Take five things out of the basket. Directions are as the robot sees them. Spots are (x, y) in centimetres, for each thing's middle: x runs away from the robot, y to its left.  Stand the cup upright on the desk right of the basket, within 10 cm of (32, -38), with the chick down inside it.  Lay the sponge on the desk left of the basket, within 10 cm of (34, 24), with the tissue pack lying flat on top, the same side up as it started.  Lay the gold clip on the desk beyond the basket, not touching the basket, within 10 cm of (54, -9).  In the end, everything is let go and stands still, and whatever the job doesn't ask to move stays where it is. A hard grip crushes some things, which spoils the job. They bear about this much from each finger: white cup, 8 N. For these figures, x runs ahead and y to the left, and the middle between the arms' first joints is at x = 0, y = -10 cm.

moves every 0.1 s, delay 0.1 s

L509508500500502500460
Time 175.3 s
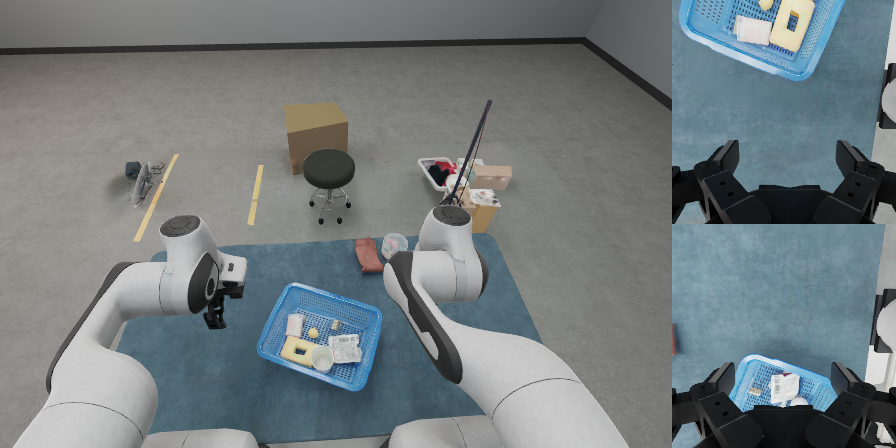C550 R556695351499600497505497400085e561609235 L431696347499600498504498400085e435609230

L519517500500505500460
L527525501501506500460
L527525502501506499463
L526523502501506499473
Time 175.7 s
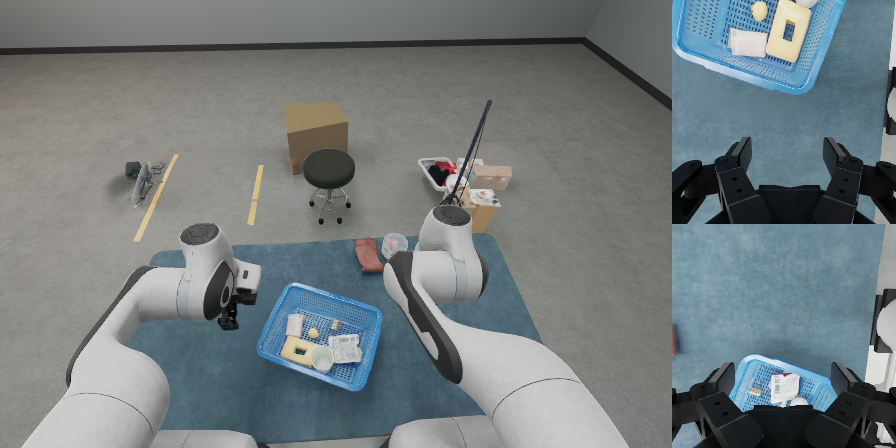C550 R556695351499600497505497400085e561609235 L439703347499600498496498400059e434608232

L527523501500507499482
L527524501500507500491
L527525501500506500500
L526524502501506499500
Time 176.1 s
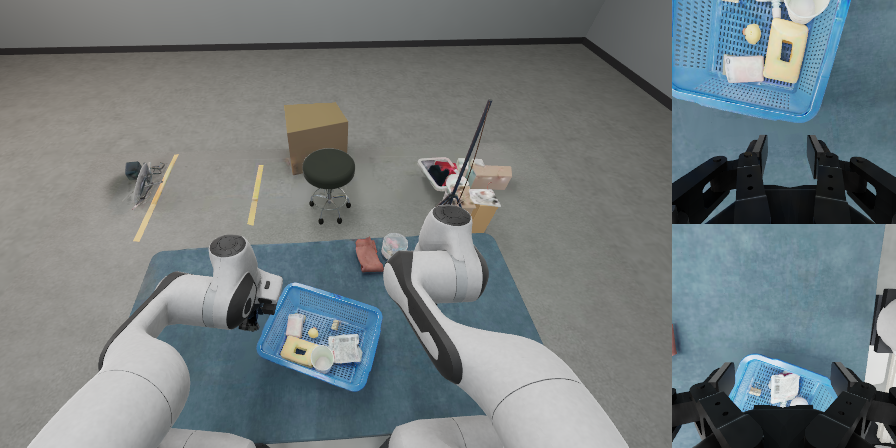C550 R556695351499600497505497400085e561609235 L451714348499600499485498401036e434606239

L527524502501506499500
L527524501501506499500
L526526501500507500500
L524527501500507500500
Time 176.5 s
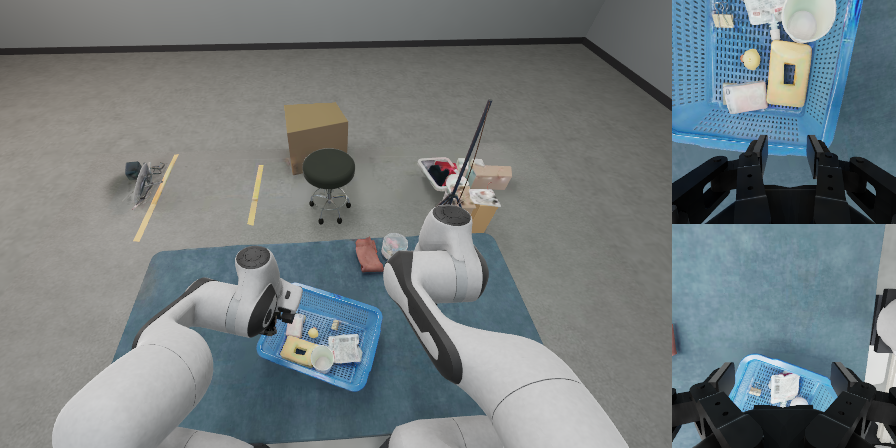C550 R556695351499600497505497400085e561609235 L461723348500600500476499403036e434604247

L524527502500506499500
L522527502501504499500
L518525501
L513522501500501500500
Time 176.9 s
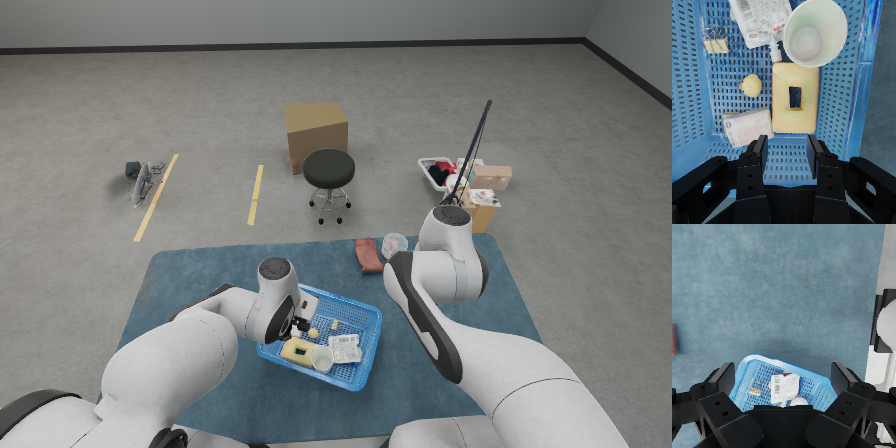C550 R556695351499600497505497400085e561609235 L471735349500600500469500405036e437602260

L510517501
L507511502
L506509501
L505509500
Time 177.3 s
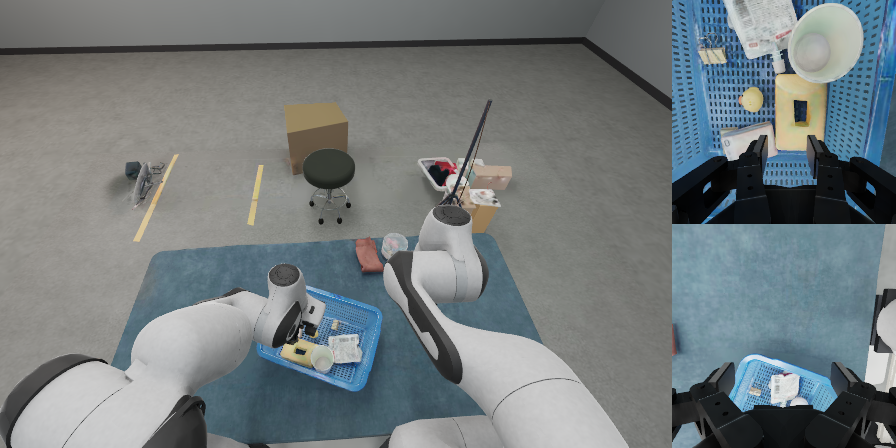C550 R556695351499600497505497400085e561609235 L474740349500600500468500405036e440602268

L504509500
L504508501
L503507501
L504507501
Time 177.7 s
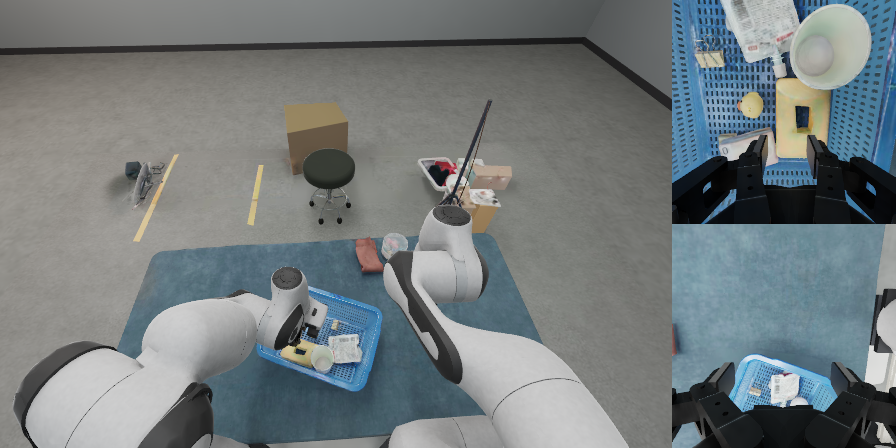C550 R556695351499600497505497400085e561609235 L475744349500600500468500405036e441602271

L503508501
L502505501
L501502501
hold
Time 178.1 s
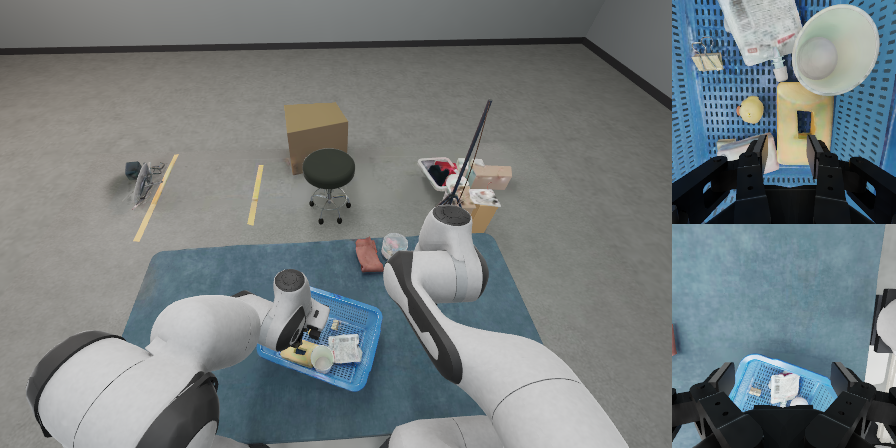C550 R556695351499600497505497400085e561609235 L476746349500600500468500405036e442602275

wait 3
L499511500
L498522500
L498529500
L499524500
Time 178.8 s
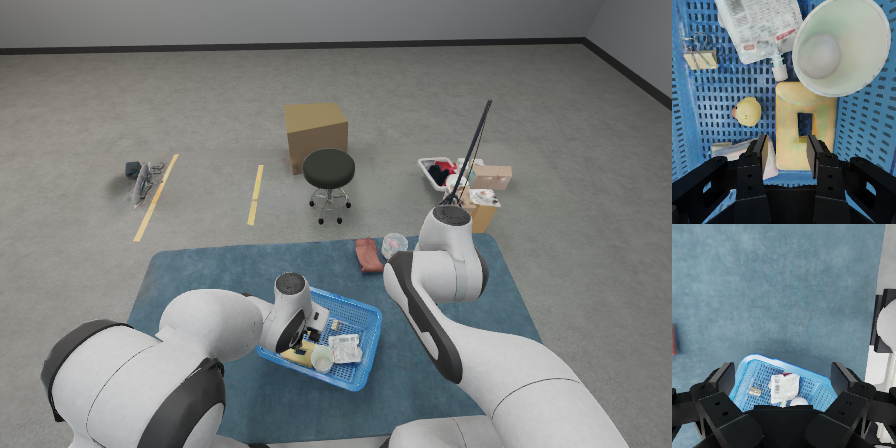C550 R556695351499600497505497400085e561609235 L476752349500600499468499405036e442603279

L500516501
L500510501
L500510501
L500510501
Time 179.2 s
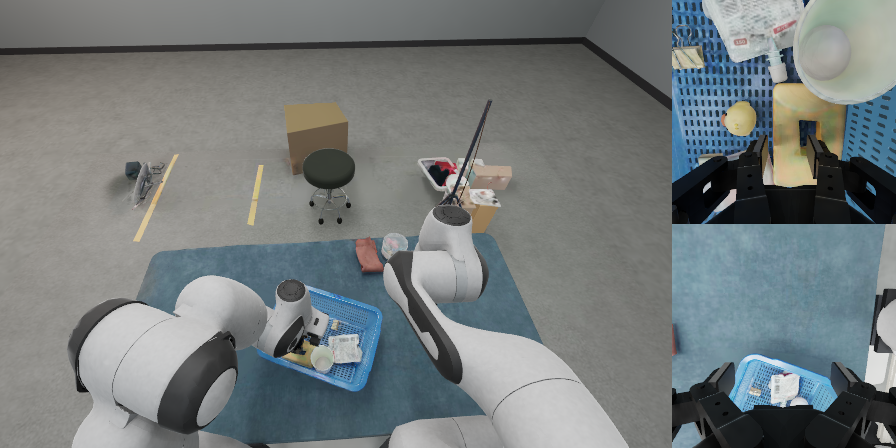C550 R556695351499600497505497400085e561609235 L476758349500600500468500405036e444605288

L500509501
L500508501
L500506501
L500507500
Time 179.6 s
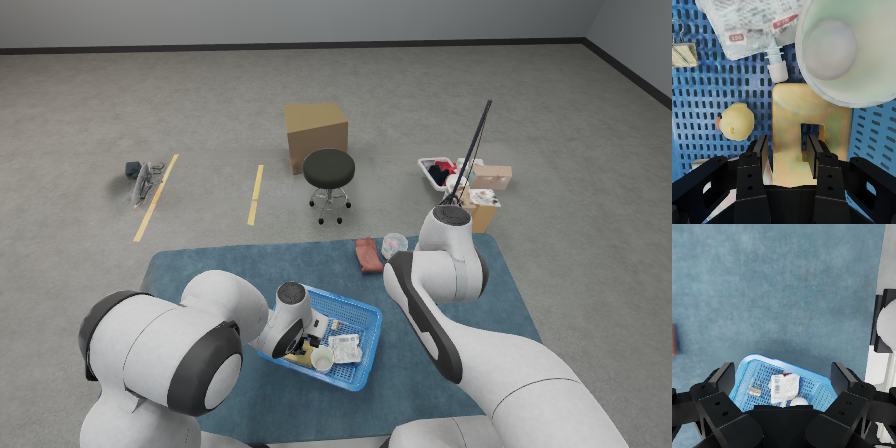C550 R556695351499600497505497400085e561609235 L476762349500600500468500405036e444607292

L500508501
L500506501
L501503501500501500464
L501500500500501500464
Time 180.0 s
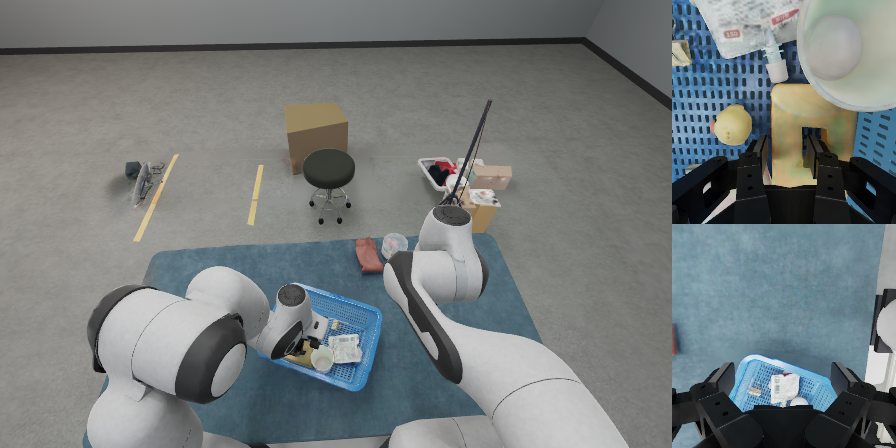C550 R556695351499600497505497400085e561609235 L476764349500600500468500405034e445608295

L500500500500500500467
L499500500500500500476
L500500500500500500485
L500500500500500500485
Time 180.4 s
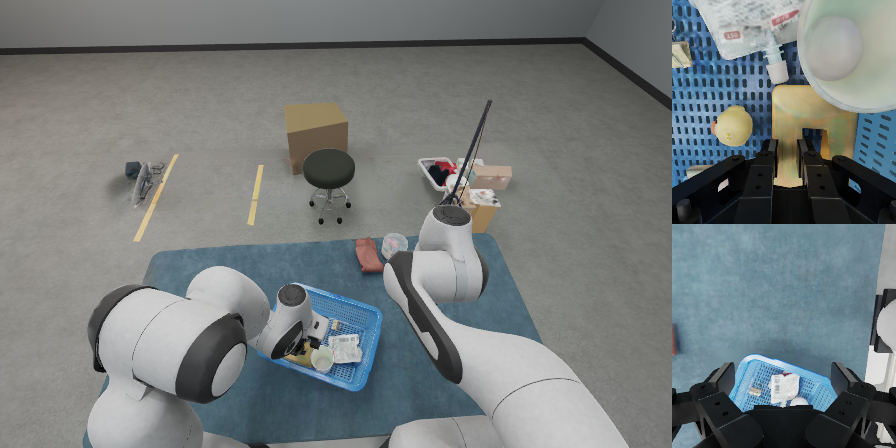C550 R556695351499600497505497400085e561609235 L476764349500600500468500405015e444607292

L500500500500500500485
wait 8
R490505497500494500500 L497488500
R479511495500488500500 L494476500
R474514494501487500500 L490465500
R477513494501487500500 L490465499
R479511494501487501500 L490467499
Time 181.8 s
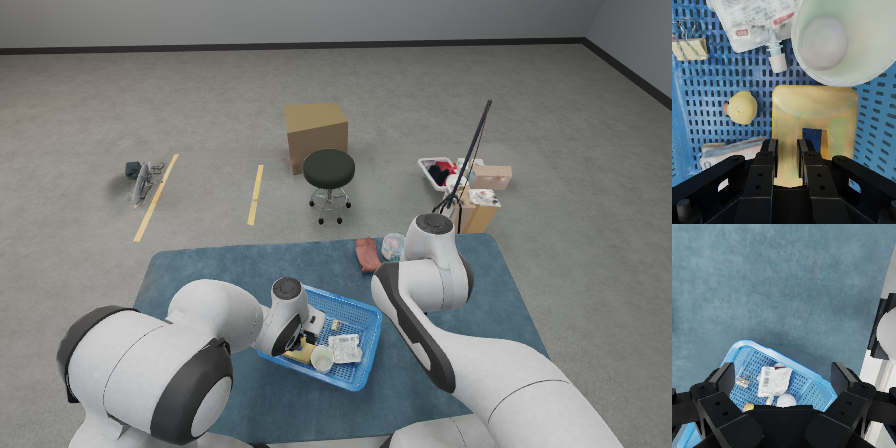C550 R547700348500600498524498403085e563609234 L473752349500600500468500405015e442604280

R477511495500488501500 L489467500
R478512495500488500500 L487467500
R478512495500487500500 L487467500
R477513495501487501500 L481472501
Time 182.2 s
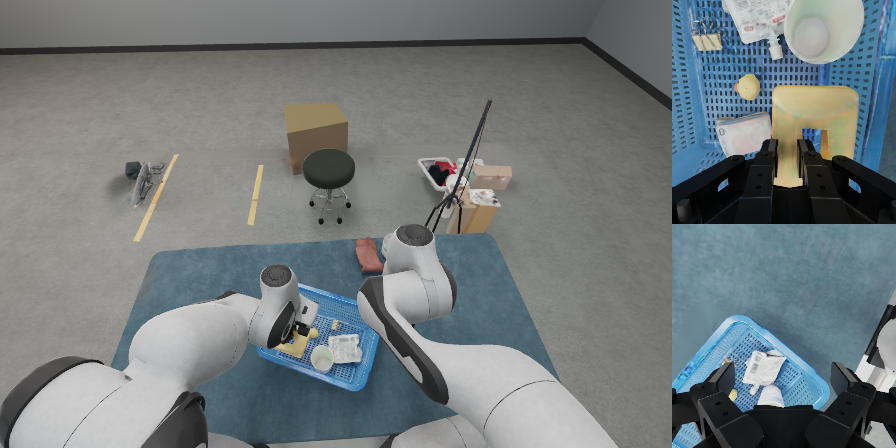C550 R539704346500600497540498409085e566609234 L469740350500600500468500405015e439602266

R477513495501488501500 L475476502
R478512495501488500500 L472480503
R478512496500488500500 L469486503
R478512496500488500500 L467491503
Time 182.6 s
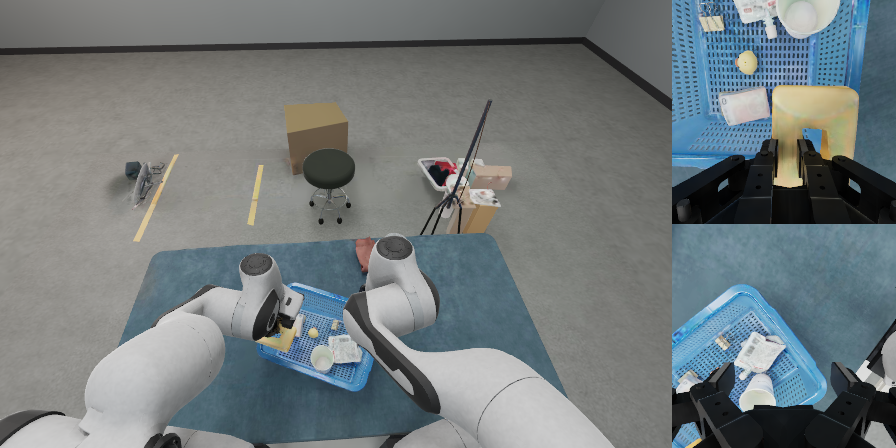C550 R530709343500600499557499418085e568609236 L459730350501600500468500405015e436602254

R478512495500487500500 L463496504
R477512495500487501500 L464499504
R477512495500488501500 L464502504
R478513496501488500500 L464504503
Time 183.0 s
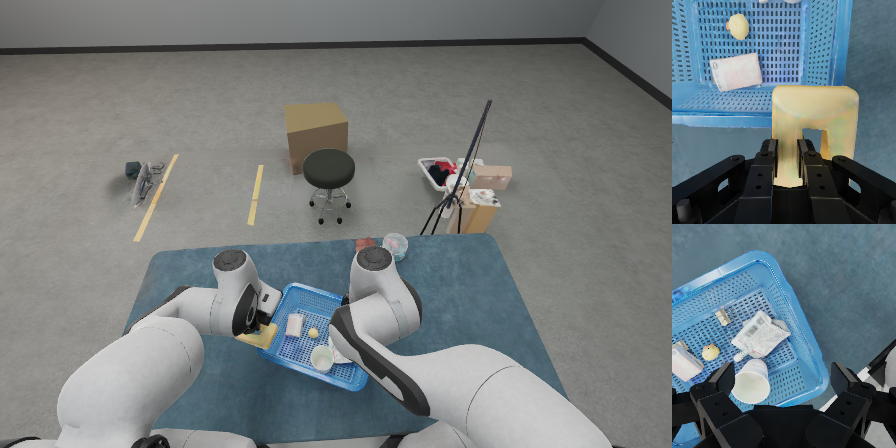C550 R519715340500600499573499432085e569607242 L443728351500600500468500405015e434602252

R478513495501487500500 L465510504
R478512494500487501500 L468515505
R479512496500488501500 L469518505
R479513497500488500500 L470520505
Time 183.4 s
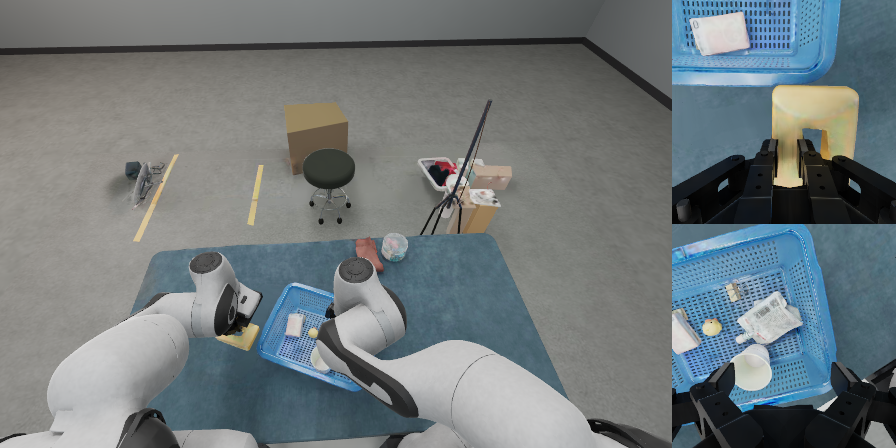C550 R512719338500600500584500446085e568605246 L431732352501600500468500405015e434602256

R480514496500488500500 L472523504
R481514496500488500500 L474526504
R480518496500491501500 L477527504
R480520496500495500500 L480524504
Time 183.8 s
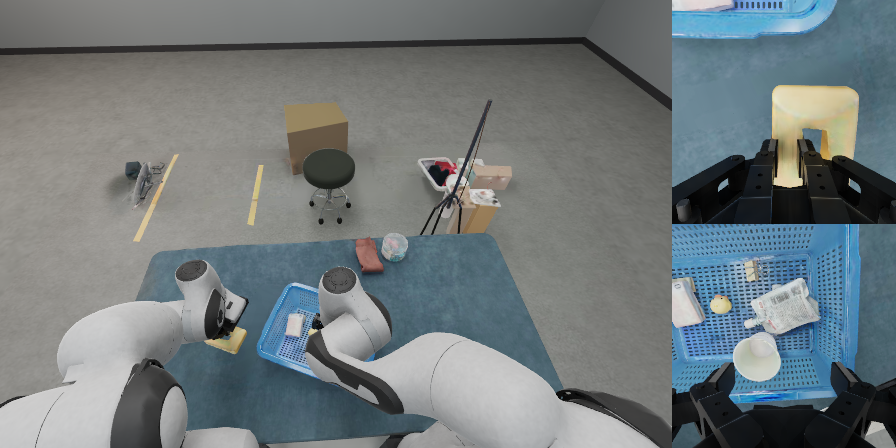C550 R503726335500600500593500463085e564603254 L418743353500600500468500405015e431602269

R483519497500497500500 L484521503
R487514498500497500500 L487517503
R492507499 L492510502
R493508499 L494508502
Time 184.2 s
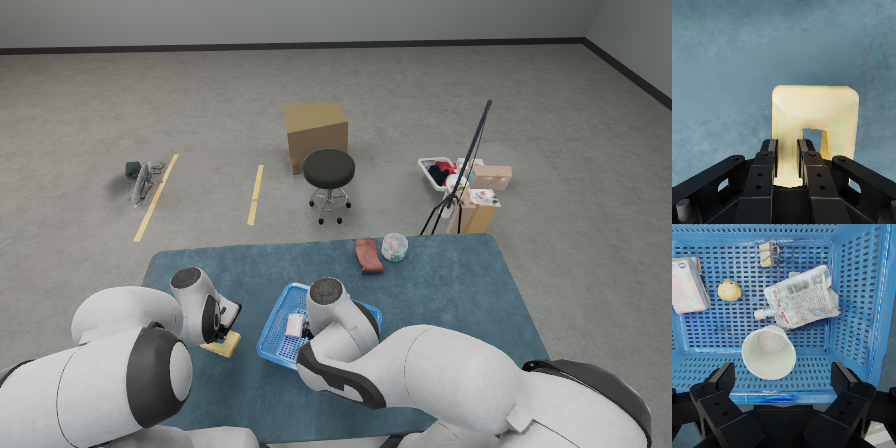C550 R497732334500600500594500467085e560602261 L413751354500600500468500405015e430603278

R494509499 L495507501
R493510498 L494508501
R495508499 L494507502
R495506499 L496506502
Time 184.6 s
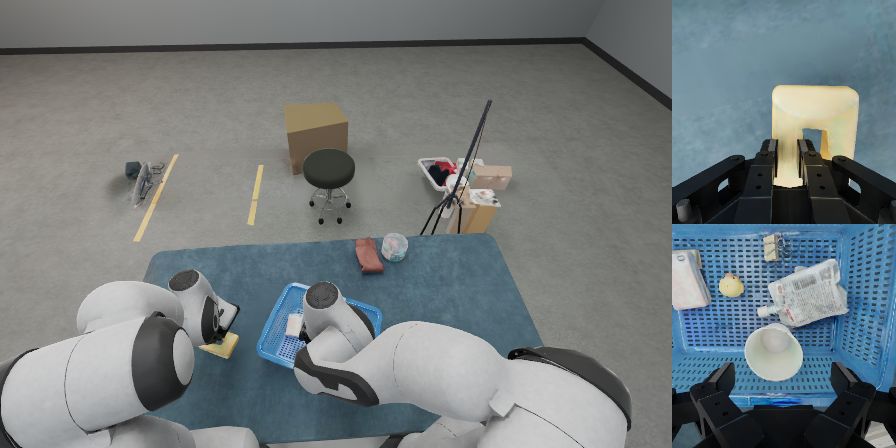C550 R495736333500600500594500467085e557602264 L411753354500600500468500405015e429603282

R495506499 L496506501
R495506499 L496506501
R495506500 L495505501
R497504500 L497503501
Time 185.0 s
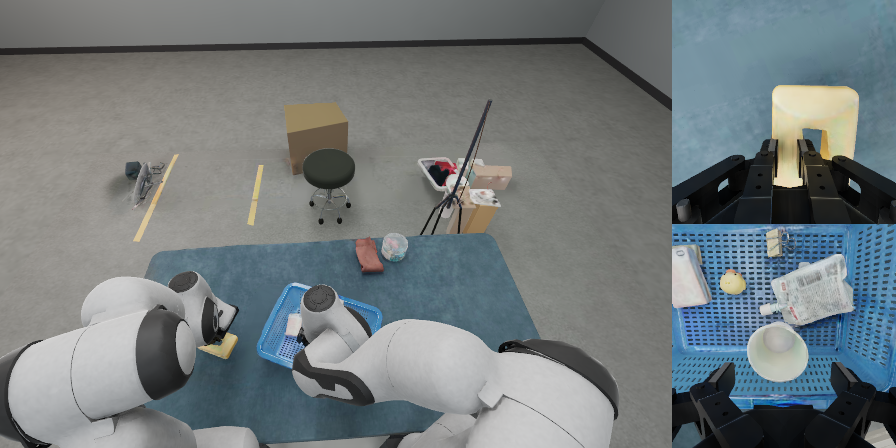C550 R494738333500600500594500467085e556602266 L410755354500600500468500405015e429604284

R498502500 L498502501
hold
hold
R499511501 L500506501
R498522501 L500511501
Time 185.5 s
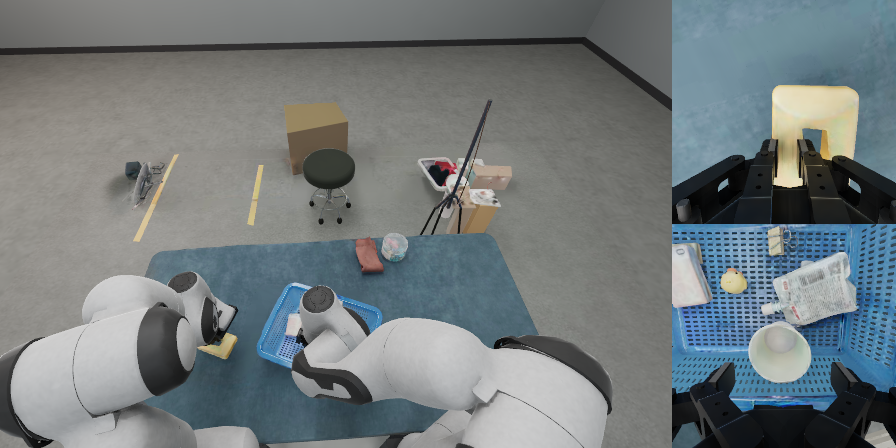C550 R493739333500600500594500467085e553602269 L410756354500600500468500405015e428605287

R498530501 L500514500
R499526502 L500511501
R500519502 L500508501
R500512501 L500506501
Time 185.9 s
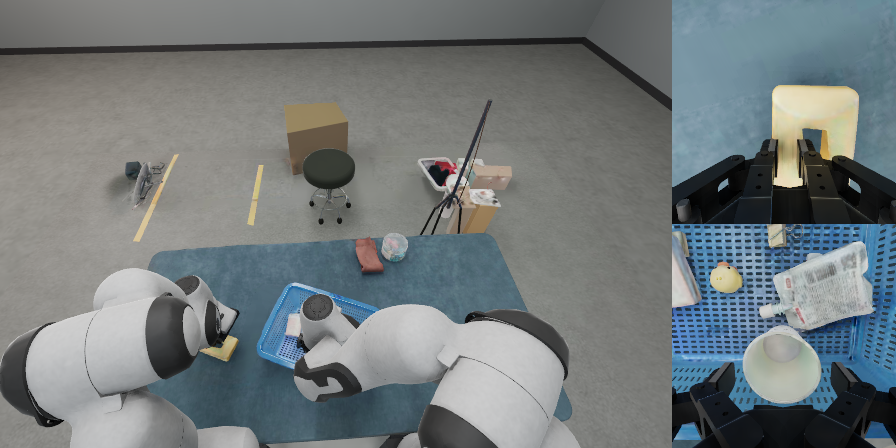C550 R493749333500600499594500467085e548603277 L410760354500600500468500405015e428606291

R500510500 L500506501
R500509500 L500505501
R500510501 L500504501
R500509501 L500504500
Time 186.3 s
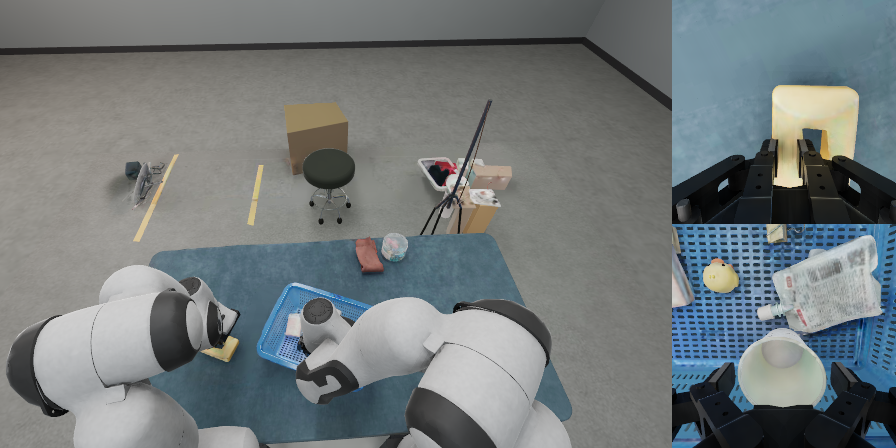C550 R493753333500600500594500467085e545603281 L410763354500600500468500405015e428607294

R500507501 L500503501
R500507501 L500504501
R500508501 L500504501
R500506501 L499503500
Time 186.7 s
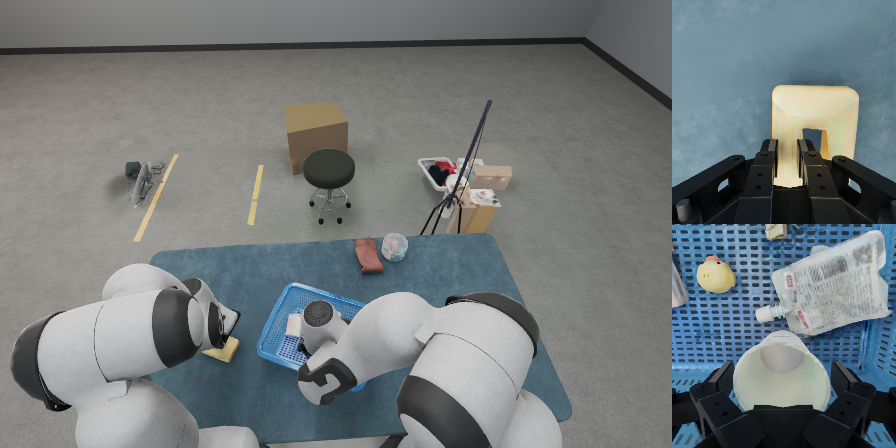C550 R493756333500600500594500467085e544604284 L410764354500600500468500405015e428607295

R500503501500500500480 L499502500500500500521
R500500501501500500480 L500501501500500500521
R500500501500500500483 L501501501500500500521
R501501500500500500493 L500500501500500500513
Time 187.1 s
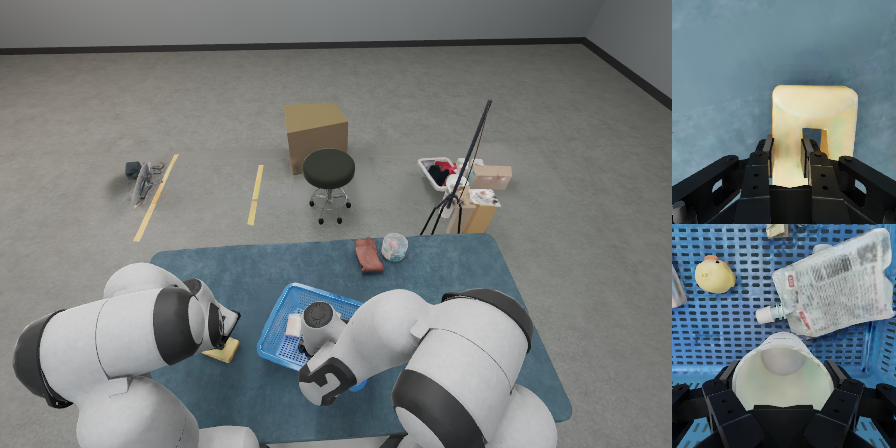C550 R493757333500600500594500467068e543605286 L410764354500600500467500405027e428608296

L500500500500500500505
hold
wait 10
R500487500 L500492500
R500475500 L500484500
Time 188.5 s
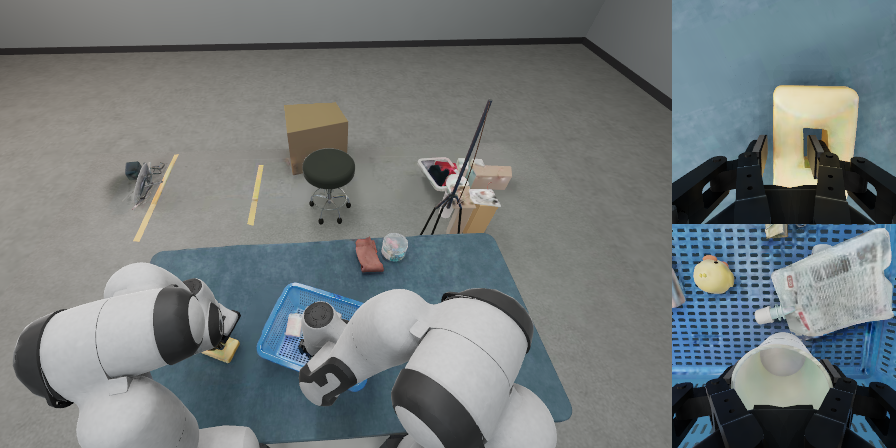C550 R493757333500600500594500467065e544604284 L410764354500600500467500405036e428607294

R509458501 L506470500501499500500
R518453501 L512462500
R530456504 L522463500502497499500
R535461505 L526467501502496499500
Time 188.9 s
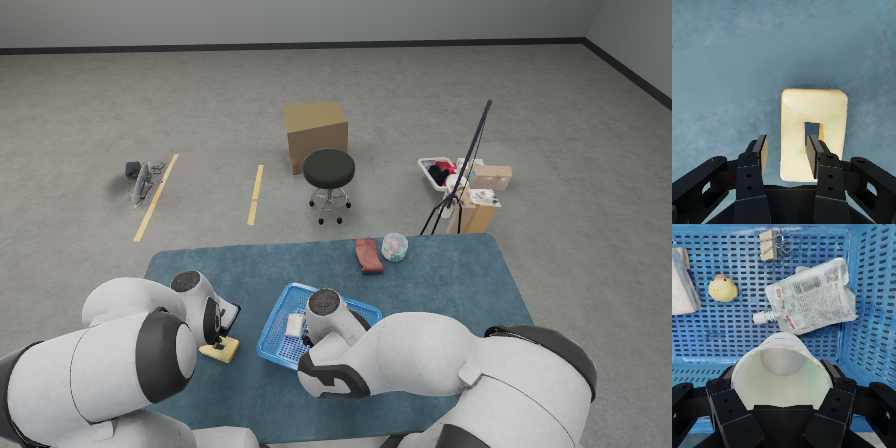C550 R500739335500600500594500467065e556602266 L414750355500600502470502405036e430603280

R541468506 L532472501502497499500
R543471507 L534473501502496499500
R540480507 L531479501502496499500
R535488506 L528487500501497499500
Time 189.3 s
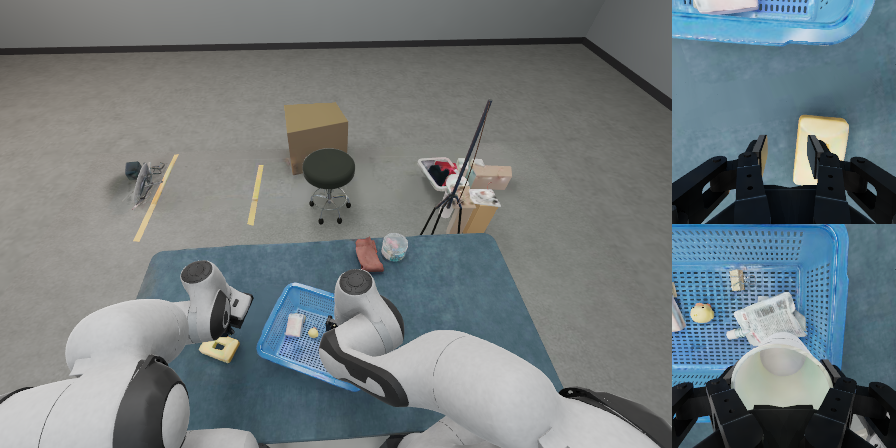C550 R515728339500600500594500466065e566603252 L425740357501600505474505403036e432601267

R531492505 L526492501501498499500
R533494505 L528493503502498499540
R534495505 L528493502502497499540
R534498505 L529496501502497499540
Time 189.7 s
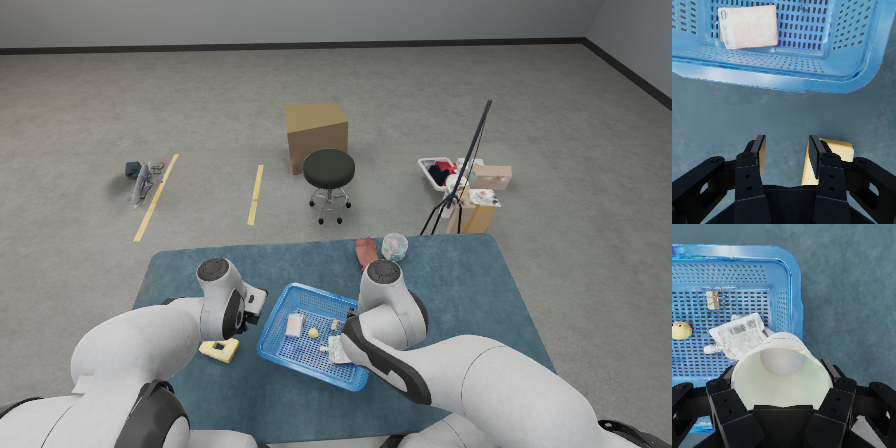C550 R531726342500600500594500466065e569605246 L438736358501600508479508403048e434601262

R533501506 L529498502502497499537
R533504506 L529500502502497499528
R533507506 L529501502501497500519
R530514506 L528504503502497500511
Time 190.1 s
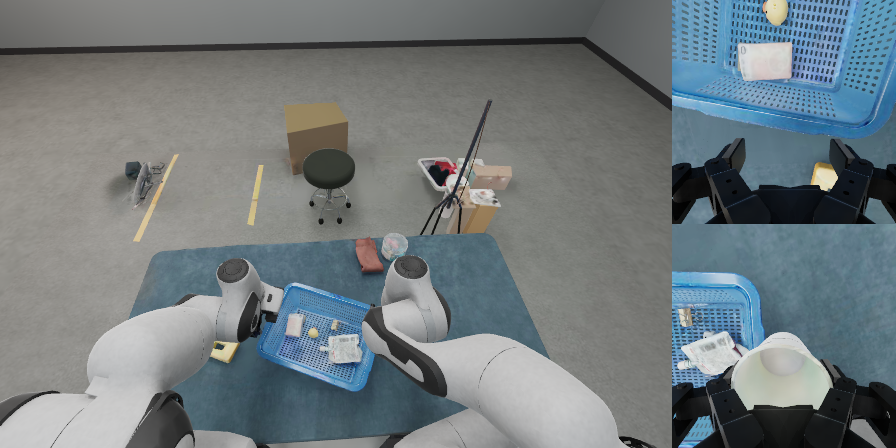C550 R544727345500600500594500466065e569606245 L448736359501599510483510402079e436602263

R527519506 L528507504502497499500
R525522506 L527509503502497499500
R521523506 L525512503
R516523504 L521511503502498500500
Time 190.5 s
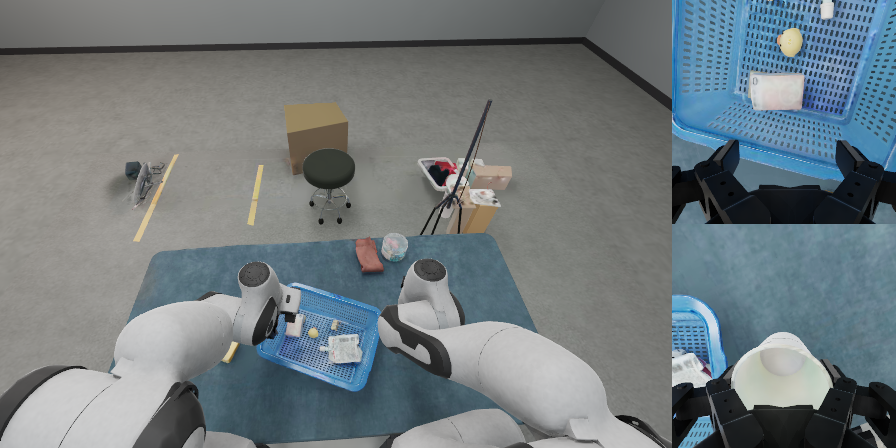C550 R557736348500600500594500466065e566603255 L461739360501599513487513402085e438602269

R510521503 L516512502
R508516503 L512509502501499499500
R506510503 L508506502
R505509502 L506504502501499500500
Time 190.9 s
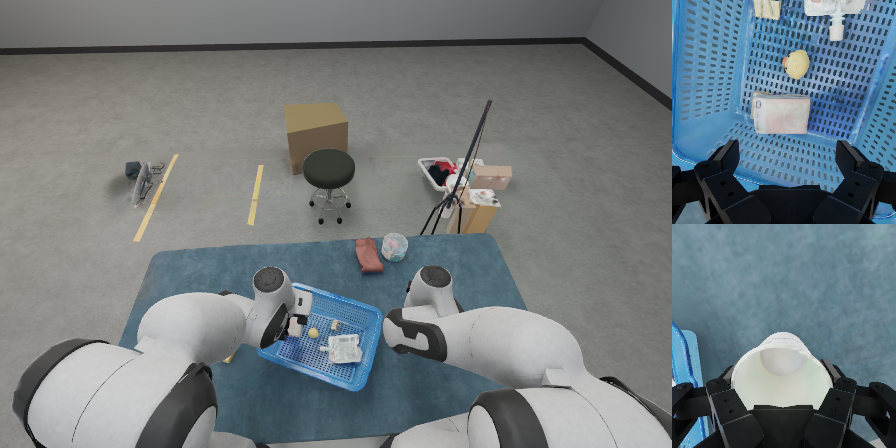C550 R561744349500600500594500467065e565602265 L466744361502599514489514402085e440602275

R503508502 L505505501
R503507502 L505505501
R502506502 L503504501
R502505502 L503503501500499499500
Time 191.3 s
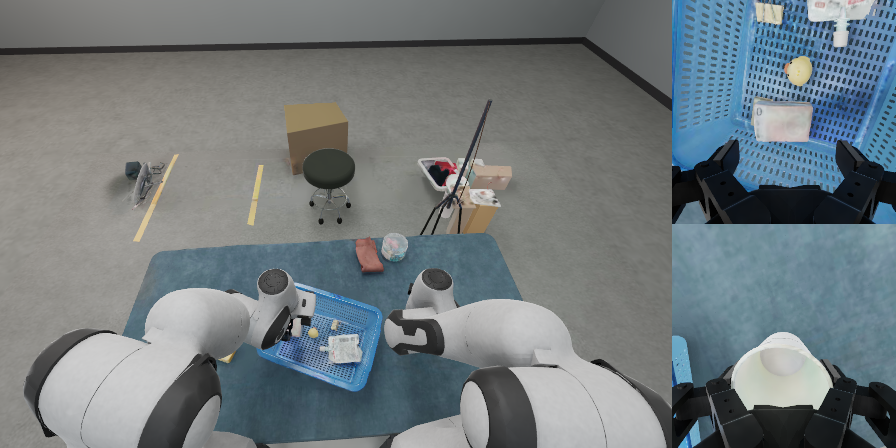C550 R562747349500600500594500467065e565602270 L468746361501599515489515402085e441603278

R502506501 L503503501
R501506501 L503504501
R500504502 L503503501
L502501501
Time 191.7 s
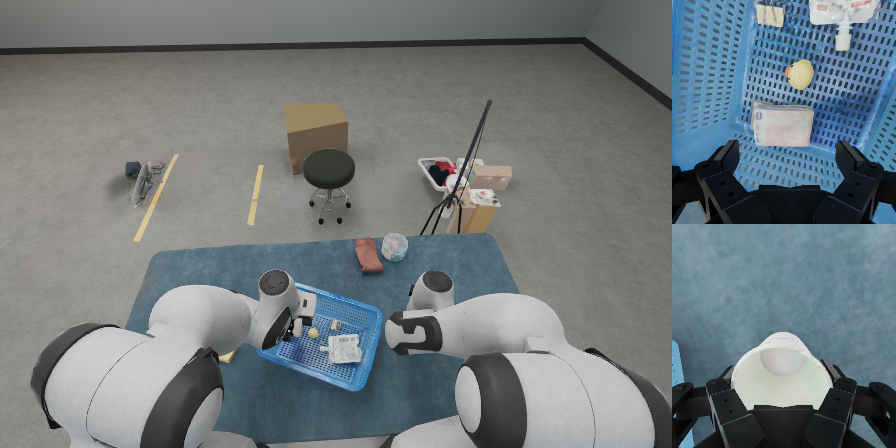C550 R563750349500600500594500467065e564602273 L469747361502599515490515402085e441603279

R499499501
R499498501
hold
hold
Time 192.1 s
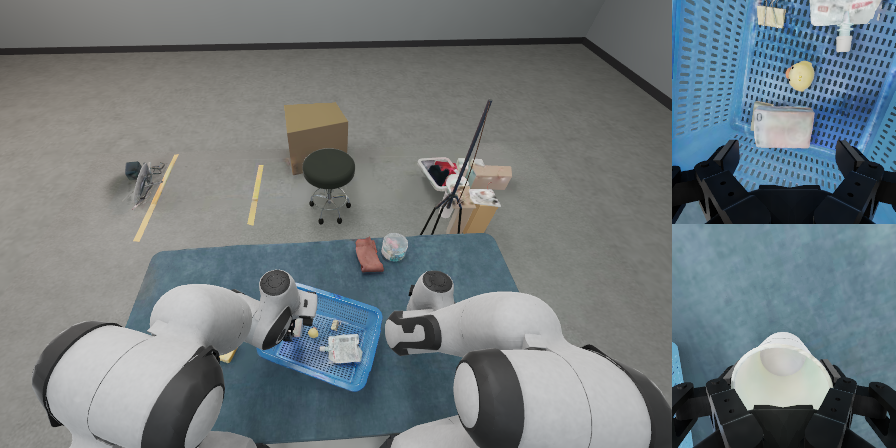C550 R563750350500600500594500467065e564602273 L469747362502599515490515402085e441603280

hold
hold
hold
R500505500 L499510502
R500510500 L498521505501501500500
